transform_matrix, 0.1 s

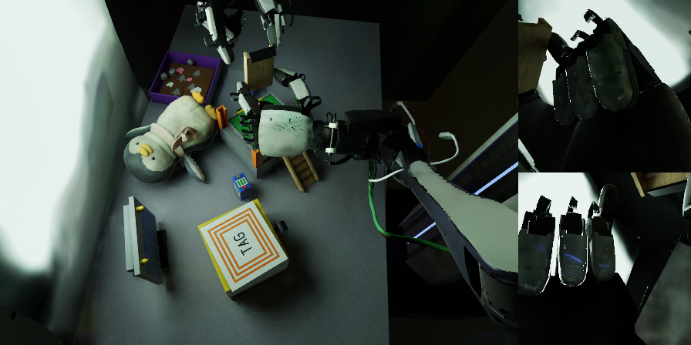R 482 -70 267, -39 92 8, -92 -39 2, 67, tips 39 118 71, 43 26 78, 24 75 5, 38 73 -10, 51 70 -25. L 466 -39 219, 40 -81 42, 91 41 -8, 49, tips 34 -106 77, 36 -31 80, 22 -73 12, 37 -72 -1, 51 -71 -14. Camera 461 380 678, 1 -46 -89, -100 -2 0
right matrix: -0.050 -0.921 -0.387 0.482 0.062 -0.390 0.919 -0.070 -0.997 0.022 0.077 0.267; gripper: 0.067; thumb: 0.039 0.118 0.071; index: 0.043 0.026 0.078; middle: 0.024 0.075 0.005; ring: 0.038 0.073 -0.010; little: 0.051 0.070 -0.025
left matrix: 0.108 0.909 0.403 0.466 -0.410 0.410 -0.815 -0.039 -0.906 -0.077 0.417 0.219; gripper: 0.049; thumb: 0.034 -0.106 0.077; index: 0.036 -0.031 0.080; middle: 0.022 -0.073 0.012; ring: 0.037 -0.072 -0.001; little: 0.051 -0.071 -0.014

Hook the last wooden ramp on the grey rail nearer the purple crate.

right matrix: -0.041 -0.920 -0.389 0.477 0.061 -0.391 0.918 -0.059 -0.997 0.014 0.072 0.269; gripper: 0.073
left matrix: 0.108 0.909 0.403 0.466 -0.407 0.410 -0.816 -0.039 -0.907 -0.076 0.414 0.219; gripper: 0.001
